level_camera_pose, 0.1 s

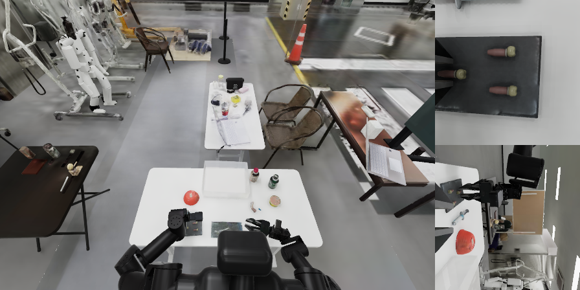R 195 1116 408, -95 -3 31, 31 -1 95, 23. L -193 1239 424, 0 100 1, 11 1 -99, 21. Camera 1263, 1 74 68, 100 -2 0
R549779352405497531531499595023 L452810356500600501511501401021

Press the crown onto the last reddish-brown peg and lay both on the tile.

R549779352405496531531499595024 L452811356500600500511500401000
